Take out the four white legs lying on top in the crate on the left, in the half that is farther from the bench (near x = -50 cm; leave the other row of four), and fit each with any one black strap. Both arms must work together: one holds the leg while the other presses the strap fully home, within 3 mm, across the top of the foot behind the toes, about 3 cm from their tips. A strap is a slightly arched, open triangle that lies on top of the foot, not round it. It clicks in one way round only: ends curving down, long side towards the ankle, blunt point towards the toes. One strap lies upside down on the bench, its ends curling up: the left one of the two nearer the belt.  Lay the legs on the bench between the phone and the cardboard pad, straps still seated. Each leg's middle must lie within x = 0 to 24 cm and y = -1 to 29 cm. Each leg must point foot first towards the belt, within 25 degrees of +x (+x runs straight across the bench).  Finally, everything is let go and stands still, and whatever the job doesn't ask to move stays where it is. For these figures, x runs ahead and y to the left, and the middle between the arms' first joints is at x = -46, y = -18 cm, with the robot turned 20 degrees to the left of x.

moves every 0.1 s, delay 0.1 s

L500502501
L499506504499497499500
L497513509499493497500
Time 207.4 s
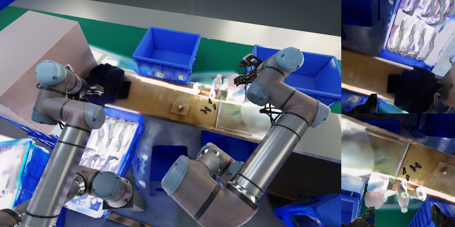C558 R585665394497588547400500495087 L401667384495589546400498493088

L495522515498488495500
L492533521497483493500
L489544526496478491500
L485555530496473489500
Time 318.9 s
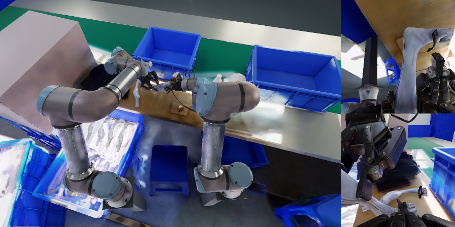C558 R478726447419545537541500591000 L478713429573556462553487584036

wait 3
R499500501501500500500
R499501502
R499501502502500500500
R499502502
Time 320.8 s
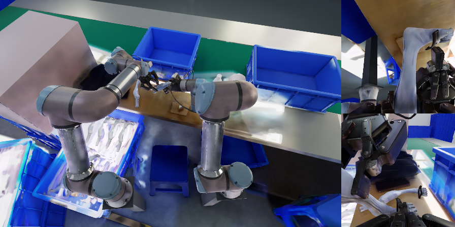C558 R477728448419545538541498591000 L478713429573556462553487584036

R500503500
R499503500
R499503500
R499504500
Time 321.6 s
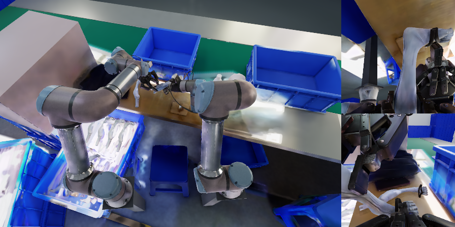C558 R476730448419545538541498591000 L478713429573556462553487584036

R500503500
R500504500
R500500500
hold
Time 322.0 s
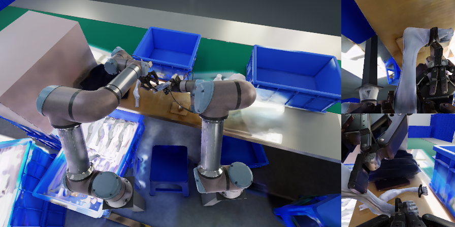C558 R476730448419544538541498591000 L478713429573556462553488584036

hold
R501498499
R501498498
R502497498
R502496498
R502496498
R507490496
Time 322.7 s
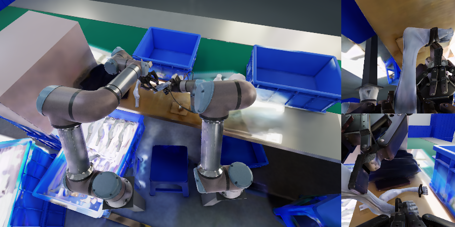C558 R476730448419545538541498591000 L478713429573556462553488584036

R512485494
R524474490501500500524
R535465487501500500524
R546457484501500500524
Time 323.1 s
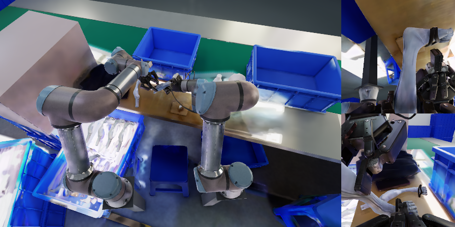C558 R479727447419545538542498591000 L478713429573556462553488584036

R554452481500500500524
R543462485500500500516
R531473488
R517484493
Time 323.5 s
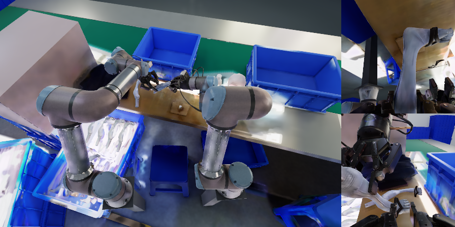C558 R490717443419545538542498591024 L478713429573556462553487584036

R509491496
R504495497
R502497498
R501498499
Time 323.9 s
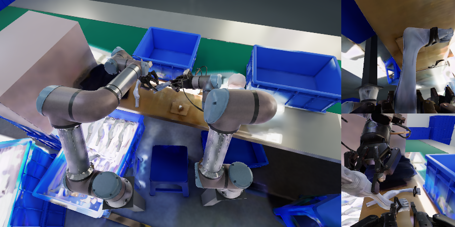C558 R493715442419545538542498591024 L478713429573556462553487584036

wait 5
R500501500
R502502501502500499500
R505504502504499498500
R509508502507499496500
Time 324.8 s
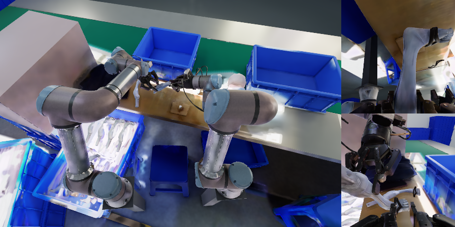C558 R493714441419545538541497591024 L478713429573556462553487584036

R513512504510498493500
R517515504513498491500
R521518505516497489500
R525520506519496487500
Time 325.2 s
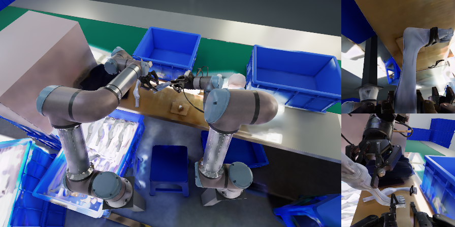C558 R496716442421546541540488591024 L478713429573556462553487584036

R529522506521496484500
R532524507523495482500
R536526506525494480500
R539527506526493478500
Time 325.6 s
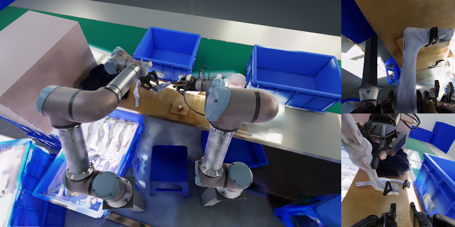C558 R502721443425548546534468588024 L478713429573556462553487584036

R541528505528493476500
R544529505528492474500
R546529504529492472500
R548529502529491470500
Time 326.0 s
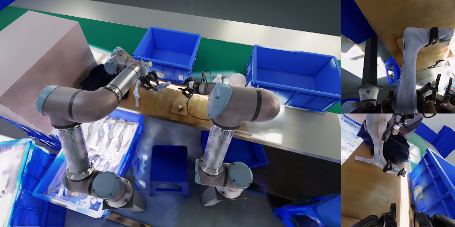C558 R512727444432551553520443580024 L478713429573556462553487584036

R549529501529490468500
R551529499528489466500
R552528498528489465500
R552527496527488463500
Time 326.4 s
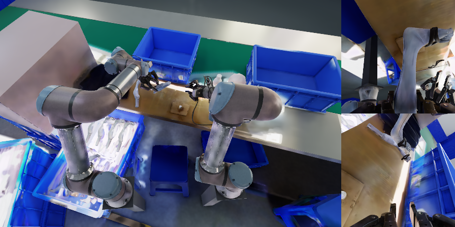C558 R523733444442555561496424565024 L478713429573556462553487584036

R553526495525488462500
R553525493524488461500
R552523491522488461500
R552522490521487461500
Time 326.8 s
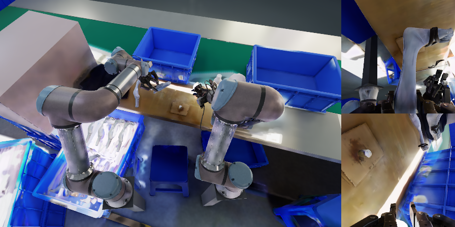C558 R534739443452557567469418548024 L478713429573556462553487584036

R551521488519487460500
R550519487517487460500
R548518485516487461500
R546516484514487462500
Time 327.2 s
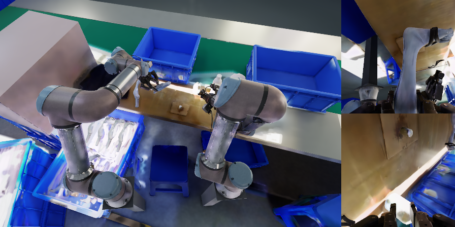C558 R548744440466560573435429528024 L478713429573556462553487584036

R544515484512487463500
R542513483510488464500
R540512483509489465500
R538510483507489467500
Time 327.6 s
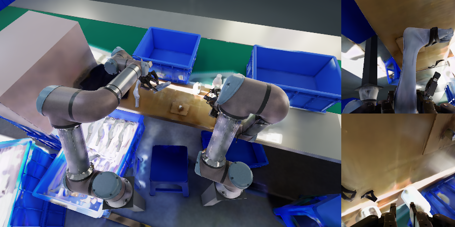C558 R558747436478561576414452514024 L478713429573556462553487584036

R535509484506490469500
R532508484504491471500
R528507485503492474500
R525506486503492477500
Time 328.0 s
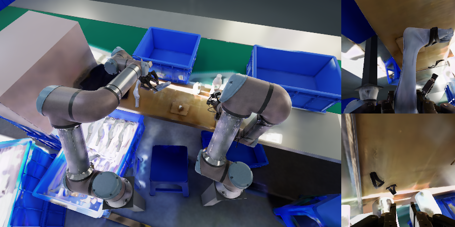C558 R567749432488562577403476504024 L478713429573556462553487584036

R521505488502493480500
R518504490501494483500
R514504492501496487500
R510503494500497490500
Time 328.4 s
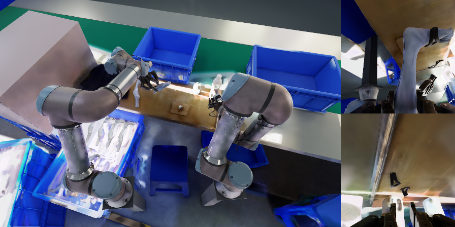C558 R571750429493563578400492498024 L478713429573556462553487584036

R507503496500498494500
R504502497500499497500
R503502498
R501502498
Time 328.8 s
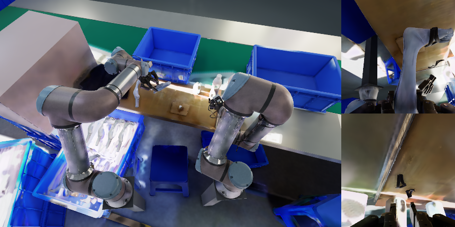C558 R574750428496563578400499496024 L478713429573556462553487584036

R501501499
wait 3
L498505501502501501490
L493517503509506504490
L485536507518513508490
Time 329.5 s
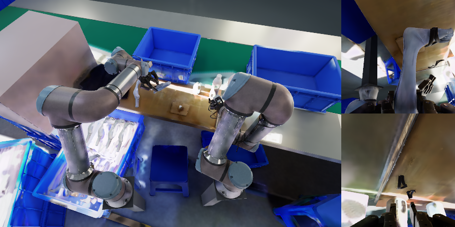C558 R574751428496563578400500496024 L478713429573556462553487584036

L475557513529521513490
L464574522538528518490
L453584533546534523490
L444586543549538527490
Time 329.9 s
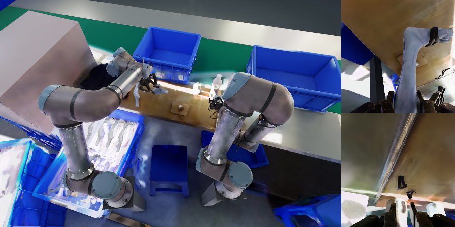C558 R574751427496563578400499496024 L473725432562570466567476571036

L438580552550540530490
L437569557547539531490
L440555557542536530490
L447540551535530527490
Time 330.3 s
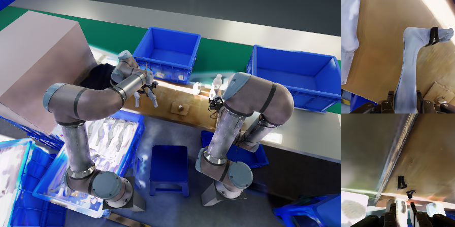C558 R574751427496563578400499496024 L459744443536592484590471533036

L459526540526522521490
L473516527516514515490
L484509516509508509490
L492505508504504505490
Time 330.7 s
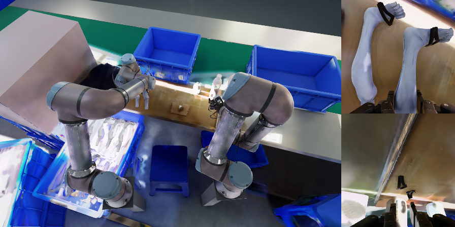C558 R574751428496563578400499496024 L450751453518598502598482509036

L496503503502502502490
L498502501
hold
hold
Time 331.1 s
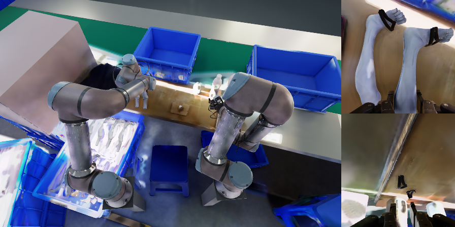C558 R574751428496563578400499496024 L448752456515599505599485505036

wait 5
L500505500
L500511500
L500514500
L500517500
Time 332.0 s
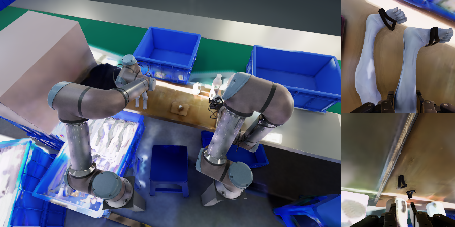C558 R574751428496563578400499496024 L448754455515599505599485504036

L500518500
L500516500
L501513500
L501509500
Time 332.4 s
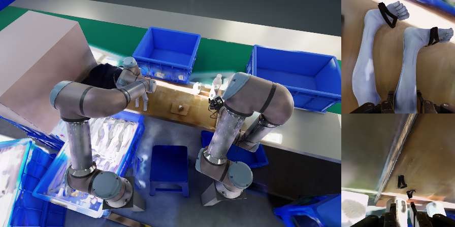C558 R574751428496563578400499496024 L447757455515599505599485504036

L501505500
L501503500
hold
L501501500500500500514
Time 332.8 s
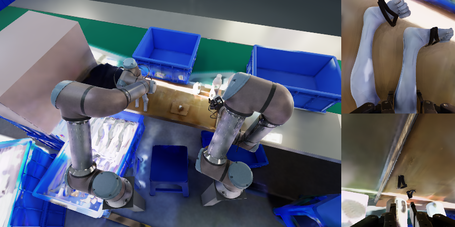C558 R574751428496563578400499496024 L447759455515599505599485504036

L500500500500500500509
L500500500500500500509
L500499500500500500509
L500499500500500500508
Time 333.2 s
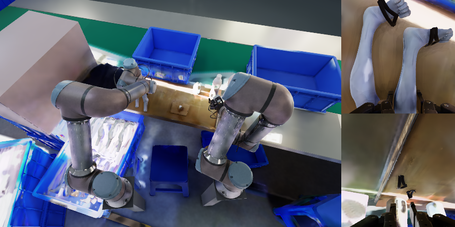C558 R574751428496563578400499496024 L448760455515599505599485504042

hold
hold
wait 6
L500477501
L500455501
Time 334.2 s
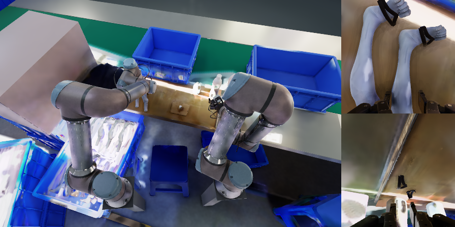C558 R574751428496563578400499496024 L448759455515599505599485504045

L500434500
L500420500
L491415488498493497500
L483415477496487494500
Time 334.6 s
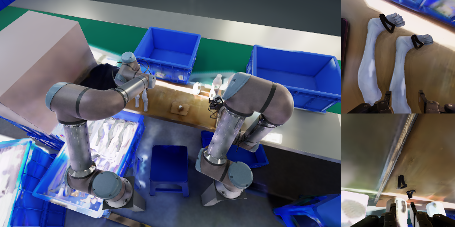C558 R574751428496563578400499496024 L448746456515599505599485505045

L483436477497487494500
L477437470497489494500
L473437466498492496500
L469432460498495497500
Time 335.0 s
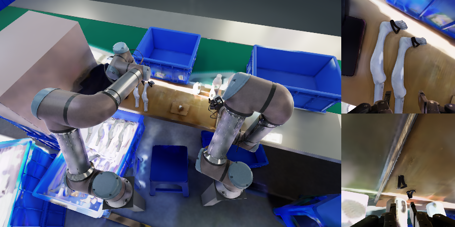C558 R574751428496563578400499496024 L444728451519598504597481514045

L465427455499497499500
L473443464
L472441463
L471439462
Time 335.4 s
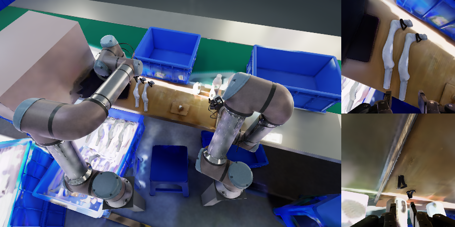C558 R574751428496563578400499496024 L436712441520598504596480518045

L468432459500500500511
L465426456500500500511
L472442466500500500511
L481460476500500500511
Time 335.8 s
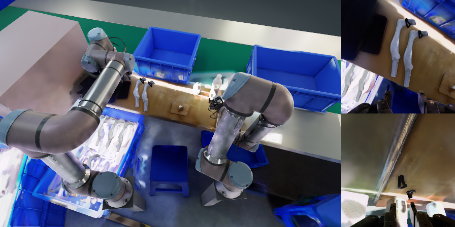C558 R574751428496563578400499496024 L428696432520598504596480518048

L489477486500500500505
L494489493
L497495497
L498498499
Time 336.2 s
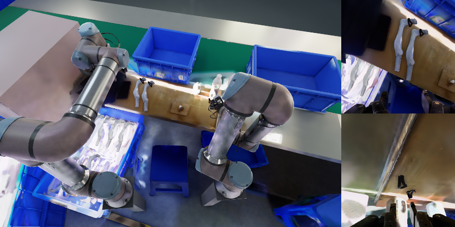C558 R574751428496563578400499496024 L425689428520598504596480518056

hold
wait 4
R500504500
R500508500
R500511501
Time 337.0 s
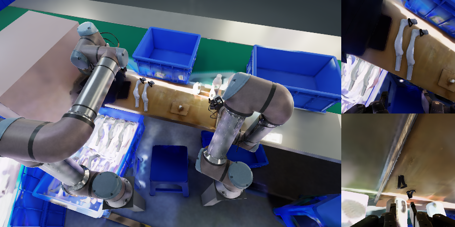C558 R574751428496563578400499496024 L424688428520598504596480518056

R500513501
R500513501
R500512501
R500511501
